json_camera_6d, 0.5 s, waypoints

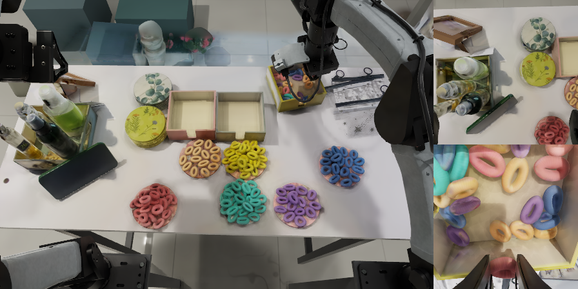R 238 -177 760, 15 36 92, -18 -91 38, 20. L -282 -119 457, 4 -6 100, 100 3 -4, 98. Camera 679, -2 -43 -90
{"right": {"position": [0.238, -0.177, 0.760], "rotation": [-0.973, 0.220, 0.074, -0.177, -0.908, 0.380], "gripper": 0.020}, "left": {"position": [-0.282, -0.119, 0.457], "rotation": [0.025, -0.998, -0.066, 0.999, 0.028, -0.042], "gripper": 0.098}}

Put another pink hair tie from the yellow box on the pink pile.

{"right": {"position": [0.225, -0.193, 0.720], "rotation": [-0.953, -0.299, 0.051, 0.296, -0.879, 0.373], "gripper": 0.016}, "left": {"position": [-0.282, -0.119, 0.457], "rotation": [0.025, -0.997, -0.067, 0.999, 0.028, -0.042], "gripper": 0.098}}
